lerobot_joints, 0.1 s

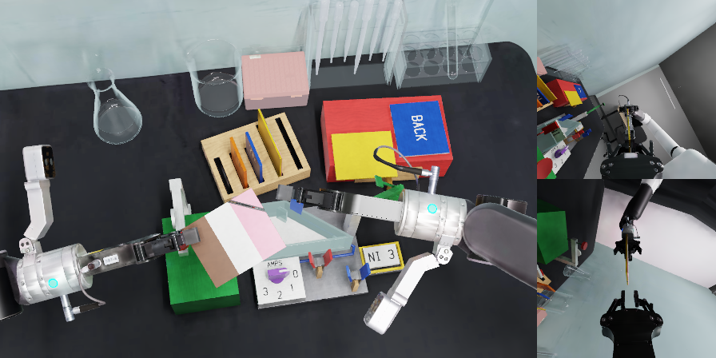R joints 78 57 -99 -99 -46 -18 -35, 431 -4 314, 21 98 4, -40 5 91, 21. L joints -16 53 25 -94 -97 48 -49, 392 118 286, 19 -97 12, -44 2 90, 4. Camera 96 35 1084, 42 -2 -91, -4 -100 0
{"right_j1.pos": 77.8, "right_j2.pos": 57.4, "right_j3.pos": -99.1, "right_j4.pos": -98.9, "right_j5.pos": -46.0, "right_j6.pos": -17.6, "right_j7.pos": -35.0, "right_grip.pos": 30, "left_j1.pos": -15.9, "left_j2.pos": 52.6, "left_j3.pos": 24.5, "left_j4.pos": -93.8, "left_j5.pos": -97.1, "left_j6.pos": 47.8, "left_j7.pos": -48.6, "left_grip.pos": 6}

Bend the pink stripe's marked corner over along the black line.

{"right_j1.pos": 76.6, "right_j2.pos": 57.1, "right_j3.pos": -96.3, "right_j4.pos": -98.4, "right_j5.pos": -49.8, "right_j6.pos": -18.2, "right_j7.pos": -35.8, "right_grip.pos": 32, "left_j1.pos": -21.1, "left_j2.pos": 50.7, "left_j3.pos": 26.5, "left_j4.pos": -91.5, "left_j5.pos": -94.9, "left_j6.pos": 50.5, "left_j7.pos": -50.3, "left_grip.pos": 0}
